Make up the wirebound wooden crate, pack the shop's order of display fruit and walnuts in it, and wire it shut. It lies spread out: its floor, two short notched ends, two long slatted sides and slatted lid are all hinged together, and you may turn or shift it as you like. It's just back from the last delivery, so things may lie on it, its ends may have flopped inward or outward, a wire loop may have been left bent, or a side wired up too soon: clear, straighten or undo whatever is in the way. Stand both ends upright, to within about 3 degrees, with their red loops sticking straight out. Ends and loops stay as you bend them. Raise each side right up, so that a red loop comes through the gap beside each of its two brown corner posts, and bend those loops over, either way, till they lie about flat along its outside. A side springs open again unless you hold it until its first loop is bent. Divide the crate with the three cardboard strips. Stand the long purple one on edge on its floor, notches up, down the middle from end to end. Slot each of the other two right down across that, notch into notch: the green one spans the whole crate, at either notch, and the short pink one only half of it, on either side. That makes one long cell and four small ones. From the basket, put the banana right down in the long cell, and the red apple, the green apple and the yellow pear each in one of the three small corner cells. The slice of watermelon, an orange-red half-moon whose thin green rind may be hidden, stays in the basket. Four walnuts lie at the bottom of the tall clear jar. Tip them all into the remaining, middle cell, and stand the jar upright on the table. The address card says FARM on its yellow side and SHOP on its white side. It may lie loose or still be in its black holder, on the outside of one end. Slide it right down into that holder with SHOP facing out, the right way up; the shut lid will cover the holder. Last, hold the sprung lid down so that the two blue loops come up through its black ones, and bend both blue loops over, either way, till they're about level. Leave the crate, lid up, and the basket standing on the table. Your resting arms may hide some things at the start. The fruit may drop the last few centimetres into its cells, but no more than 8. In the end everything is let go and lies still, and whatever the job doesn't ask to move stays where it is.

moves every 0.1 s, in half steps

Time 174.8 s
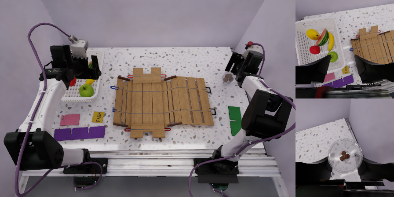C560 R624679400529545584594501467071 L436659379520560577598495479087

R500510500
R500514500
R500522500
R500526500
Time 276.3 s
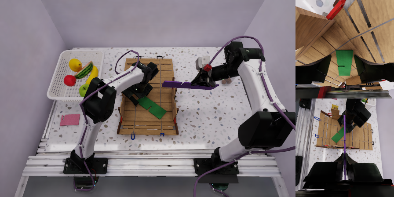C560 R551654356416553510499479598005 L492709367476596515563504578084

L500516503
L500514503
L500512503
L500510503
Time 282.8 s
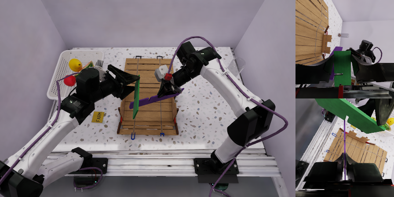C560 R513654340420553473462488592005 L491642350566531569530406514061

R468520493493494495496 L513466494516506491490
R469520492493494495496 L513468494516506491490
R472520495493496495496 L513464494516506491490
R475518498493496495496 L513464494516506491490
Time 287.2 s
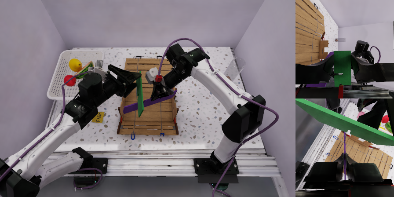C560 R506656338422554467457493590004 L492639353558520579527404505061

L472492544512452495490
L473494539510458494490
L474496535509464495490
L476498533508468494490
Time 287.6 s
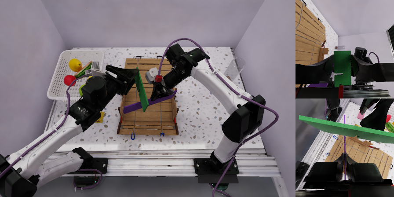C560 R506657338422554467457493590004 L489638357544514588525403503061

L479502531506470495490
L485506526505474496490
L487508524503476497490
L485510523503478497490
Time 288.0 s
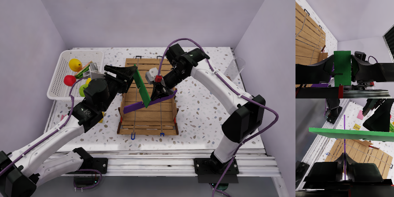C560 R506657338423554468458493590004 L488637360535510593524403501061

L487510519502482499490
L492512515499486498490
L496512511497492500490
L498512507497494500490
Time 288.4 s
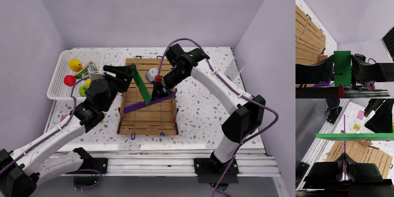C560 R506657338423554468458493590004 L486637361530508595523403501061

L500512506
L500512506
L501514504
L501514504
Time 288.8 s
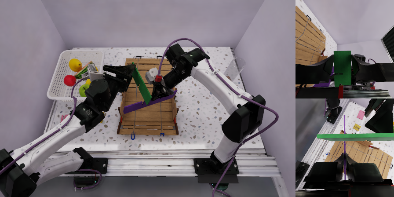C560 R506657338423554468458493590004 L486637362529508595523403501061

L501514504
L501512504
L501512504
L503512503
L500512503
L500512503
L501512502
L501512502
L500510503
L500510503
L501510502
L501510502
L501510502
L501510502
L500510503
L500510503
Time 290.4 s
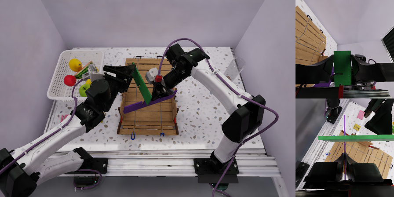C560 R506657338423554468458493590004 L486637362529508595523403501061

L500510503
L500508503
L500508503
L500510503
L498510501
L498514501499500498490
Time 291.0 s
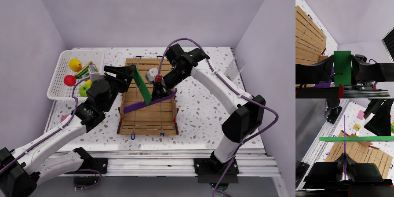C560 R506657338423554468458493590004 L486638362529509595523403502061

L498516501
L496522501499500496490
L496520501499500493490
L496522501499500493490
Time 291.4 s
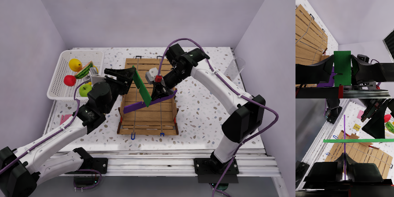C560 R506657338423554468458493590004 L486642361529510595522403503061

L496518501500502494490
L496516501
L496514501
L494510502
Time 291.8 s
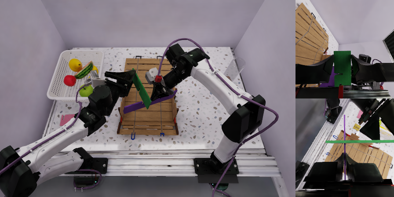C560 R506657338423555468458493590004 L486645361529509595521402503061

L494510502
L493514504
L493516504
L493518504
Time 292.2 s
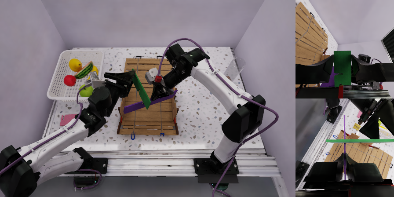C560 R506657338423555468458493590004 L486646361529508595519402502061

L493518504
L494512505
L494506505
L495502504
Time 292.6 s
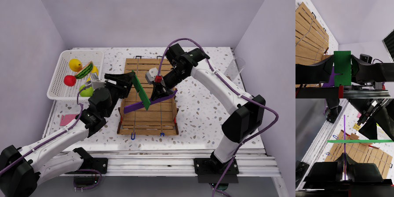C560 R506657338423555468458493590004 L485648361529508595520402503061

L495504504
L495504504
L495504504
L497504505
L497502505
L497502505
L497502503
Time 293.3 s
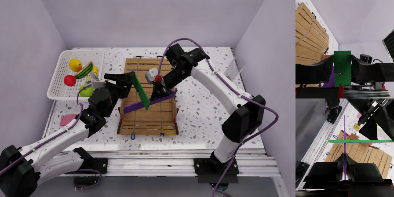C560 R506657338423555468458493590004 L485648361529508595520402503061

L497502503
L497502503
L497502503
L497502503
L497502503
L497502503
L497502503
L497502503
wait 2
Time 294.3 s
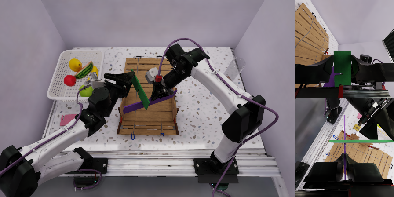C560 R506657338422554468457493590004 L485648361530508595520402503061

hold
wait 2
L500502500498504501490
L500502500498512501490
L500502500496518501490
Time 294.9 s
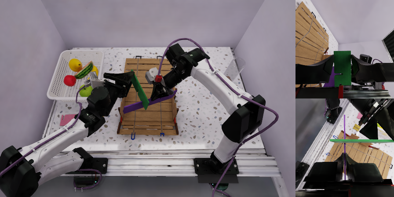C560 R506656338422554468457493590004 L484648362532509595519402502061

L503502497496528501490
R503502500 L506500495494534502490
R506504500 L508500494491538502490
R506504500 L514498491491540502490
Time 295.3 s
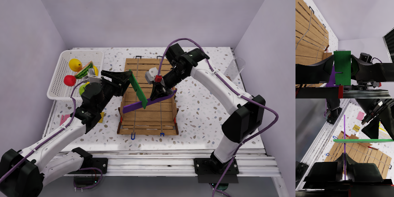C560 R506656338422553468457492590005 L482649363542511590519402503061

R504504499 L519494489493544501490
R504504499 L522488489494546502490
R504504499 L521488488496546501490
R504504499 L521486485496546501490
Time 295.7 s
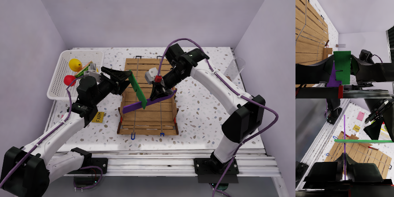C560 R505656338422553467457492590005 L483650363557515581519402505061

R504504499 L520486480496542501490
R504504499 L522484476496538501490
R506504500 L525484468498532501490
R506504500 L527486461500528500490
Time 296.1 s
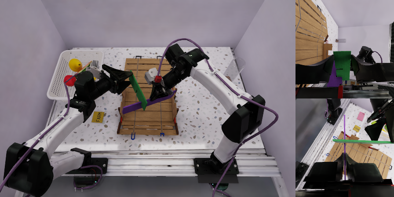C560 R505656337422553467457492590004 L484650362567517573520402504061

R506504500 L528486458500520500490
R506504500 L526484460500514500490
R506504500 L523484459502510499490
R506504500 L520486465502510499490
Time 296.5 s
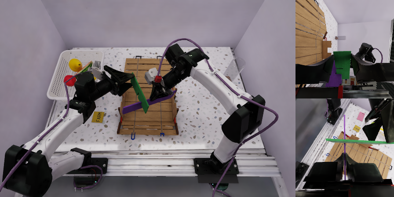C560 R505656337422553467457492590004 L486649359570516569520402503061

R506504500 L515492469500506500490
R506504500 L515498471
R504504502 L515500469
R504504502 L514500470
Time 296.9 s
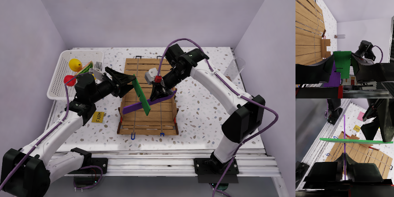C560 R505656337422553467457493590004 L487648356571516568520402502061

R504502502 L511500475
R503502503 L510502481
R503502503 L509502482
R504502505 L507502486
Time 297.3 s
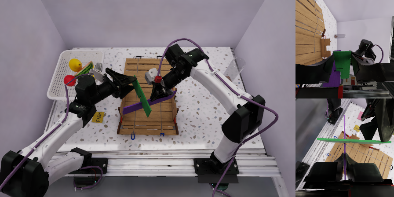C560 R506656337422554467457493590004 L488649355571516568520402502061

R503502503 L505502488
R503502503 L505500488
R503502503 L505500488
R503502503 L505500488
R503502503 L505502488
R503502503 L505500488
R503502503 L507500489
R503502503 L505500490
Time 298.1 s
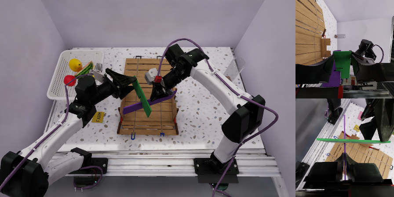C560 R506656337423554467457493590004 L488649355571516569520402502061

R503502503 L505500490
L505500490
L505500490
L505500490
L505500490
L504498492
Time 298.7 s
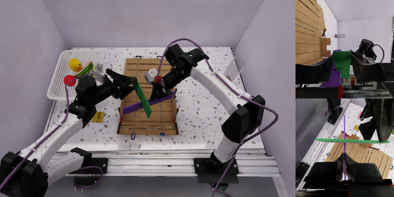C560 R506656337423554467457493590004 L488649354571517568520402502061

L503498495
L502498496
L502498496
L503498497
L503498497
L503498497
L503498497
L503498497
L502498496
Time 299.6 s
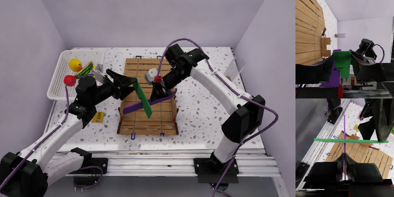C560 R506657337423554467457493590004 L489649354571517568520402503061

L502498496
L504498492500498500490
L504500489
L504500483501494502490
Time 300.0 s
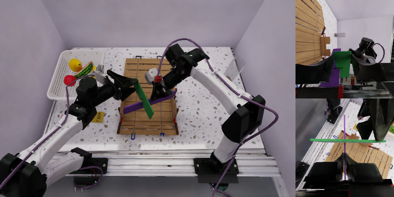C560 R506657338423555467457493590004 L490649352572517568520402503061

L501502486501492502490
L499504490501492502490
R497498497 L499504496500492503490
R496498498 L500506500498494501490
